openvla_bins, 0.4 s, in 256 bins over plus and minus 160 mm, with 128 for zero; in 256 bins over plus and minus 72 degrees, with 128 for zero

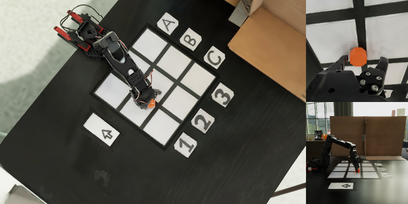R -9 3 1377, 12 35 93, 69 -70 17, 55. Camera 1360, 0 -22 -98

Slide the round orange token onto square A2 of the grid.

128 128 132 129 127 128 49
